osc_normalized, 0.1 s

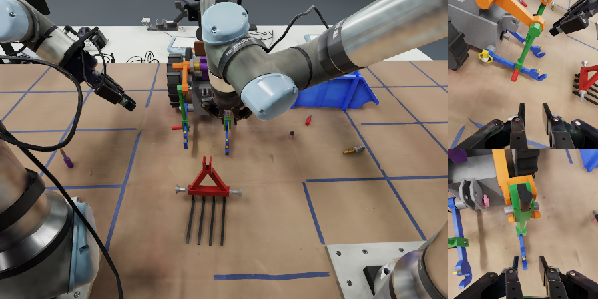R 424 -49 132, 39 -7 -92, -17 -99 1, 31. L 449 208 170, -5 -67 -74, -92 -26 30, 26. Camera -127 -1 562, 71 -5 -70, -5 -100 1

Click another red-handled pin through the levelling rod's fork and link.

[0.060, -0.149, -0.038, -0.006, -0.021, -0.047, 0.31, -0.026, 0.027, 0.034, 0.024, -0.052, 0.021, 0.42]
